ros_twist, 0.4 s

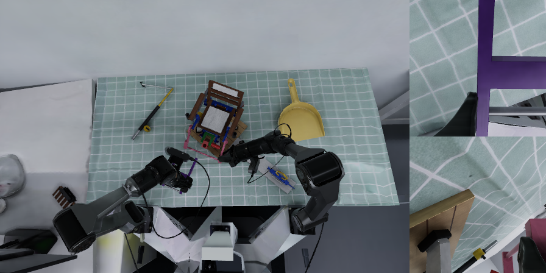R 220 -15 79, -11 81 -57, -74 32 59, 14. L 126 156 137, 0 1 -100, -41 -91 -1, 79. Camera 0 -11 1062, 30 6 -95, 1 -100 -6

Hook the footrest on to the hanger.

right_twist: {linear: {x: -0.010, y: 0.005, z: 0.010}, angular: {x: 0.00, y: 0.00, z: 0.00}}
right_gripper: {position: 0.000}
left_twist: {linear: {x: 0.000, y: 0.000, z: 0.000}, angular: {x: 0.00, y: 0.00, z: 0.00}}
left_gripper: {position: 0.039}
